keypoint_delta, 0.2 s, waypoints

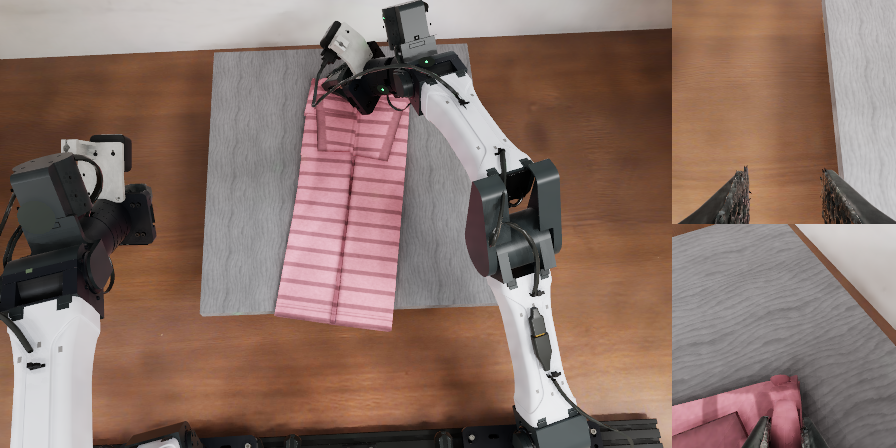R -18 790 563, -73 59 33, 42 1 91, 12. L -280 678 306, -1 72 69, 100 0 2, 33. Camera 911, -1 93 36, 100 1 0

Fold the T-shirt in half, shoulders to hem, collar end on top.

R502474498501493515491491493 L502500499502501501493499501
